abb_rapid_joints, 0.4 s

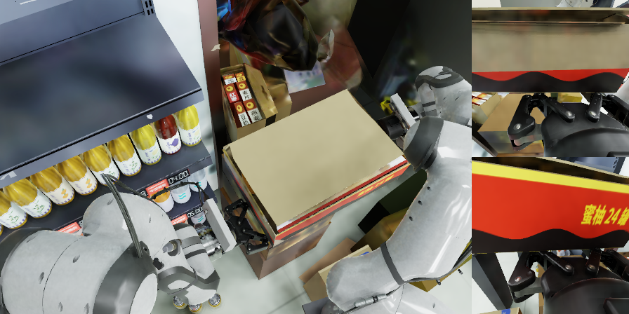R joints -45 47 0 -91 46 66 25, 455 -451 -315, -4 99 -12, 100 5 5, 88. L joints -6 14 -28 -156 -133 111 -6, 308 -145 -324, 19 -97 -15, -98 -20 1, 89. Camera -12 47 660, 47 -14 -87, -29 -96 0
T_ROB_R: MoveAbsJ [-45.3,47.1,-0.2,-90.8,46.5,66.2,25.1], vmax, fine, tool0;
T_ROB_R: g_MoveTo 88.5;
T_ROB_L: MoveAbsJ [-6.1,14.0,-27.6,-155.9,-132.8,111.2,-5.9], vmax, fine, tool0;
T_ROB_L: g_MoveTo 88.8;

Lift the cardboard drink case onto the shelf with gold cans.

T_ROB_R: MoveAbsJ [-45.6,46.8,0.0,-91.2,47.3,66.2,25.6], vmax, fine, tool0;
T_ROB_L: MoveAbsJ [-6.1,12.7,-27.9,-156.0,-132.6,110.9,-5.8], vmax, fine, tool0;
